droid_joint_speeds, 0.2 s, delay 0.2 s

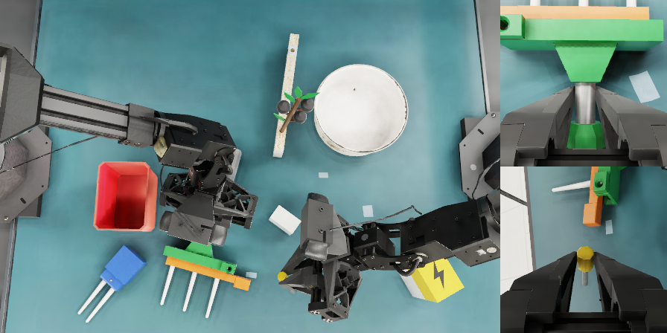R joints 29 6 40 52 -10 -7, -186 -50 93, -22 73 -65, 88 -14 -46, 14. L joints 0 26 15 146 -64 -56, -110 84 22, -52 15 -84, 26 97 1, 15. Camera -158 7 791, 20 0 -98, 1 -100 0

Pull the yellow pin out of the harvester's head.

[-0.04, -0.07, -0.14, -0.99, 0.87, 1.07, 1.00, 0.00, 0.00, 0.00, 0.00, 0.00, 0.00, 0.92]
